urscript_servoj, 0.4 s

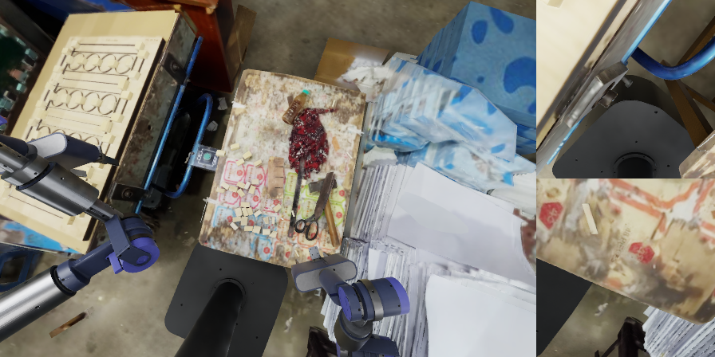R joints 128 -85 -97 -101 15 137 -6, 380 -223 117, -2 0 -100, 58 -82 -1, 90. L joints 25 106 -121 -105 66 145 6, 415 473 246, 0 -2 -100, 66 -75 1, 90. Camera 496 -23 816, 12 5 -99, 36 -93 0
servoj([2.2345, -1.4915, -1.6874, -1.7566, 0.2647, 2.3978, -0.1017]) # right
rq_move(1) # right
servoj([0.4344, 1.8424, -2.1115, -1.8305, 1.1564, 2.5292, 0.1073]) # left
rq_move(1) # left

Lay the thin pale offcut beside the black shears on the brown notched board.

servoj([2.2537, -1.5097, -1.7154, -1.7315, 0.2574, 2.3832, -0.1123]) # right
